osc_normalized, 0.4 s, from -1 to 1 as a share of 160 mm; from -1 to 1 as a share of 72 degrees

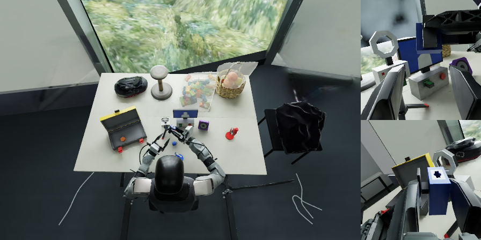R 344 12 173, 60 79 12, 74 -50 -45, 28. L 308 56 136, 75 -60 29, -58 -80 -18, 44. Camera -144 -41 1193, 47 1 -88, 1 -100 0

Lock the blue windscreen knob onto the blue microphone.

[-0.204, -0.593, 0.090, -0.348, 0.028, -0.179, 1.00, -0.003, -0.022, -0.287, 0.214, 0.232, -0.196, -0.07]
